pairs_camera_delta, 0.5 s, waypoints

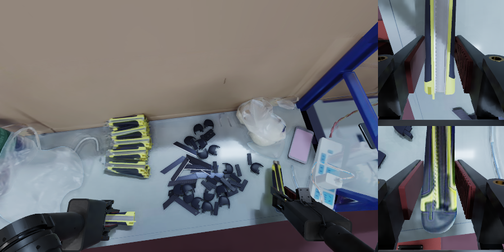R 280 201 634, 0 -5 100, 100 1 1, 33. L -224 273 611, 1 36 93, 0 -93 36, 30. Camera 723, -1 -36 -93

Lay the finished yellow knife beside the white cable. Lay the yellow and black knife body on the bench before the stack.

R: position x=+27 y=+22 z=+31 rotation rx=+0.0 ry=-0.1 rz=-1.6 grip=-11 | L: position x=+0 y=+31 z=+33 rotation rx=-0.2 ry=+0.0 rz=-0.1 grip=-11
